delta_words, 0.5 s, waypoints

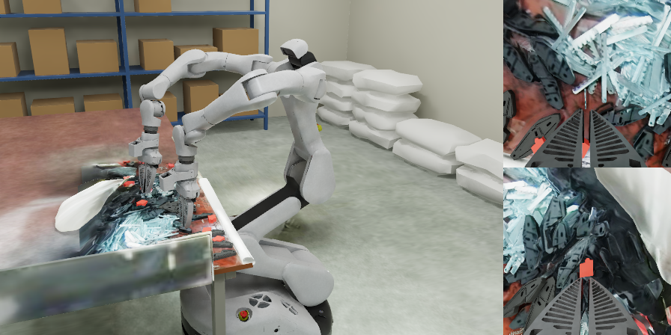R -436 745 1775, -11 98 -16, -82 0 57, 10. L -240 773 1520, -5 100 -3, -55 0 83, 10. Base. Camera 828, 0 34 94, 100 0 0

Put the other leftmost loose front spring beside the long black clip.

R left 3 up 1 open 1 L right 0 open 1 B500500501
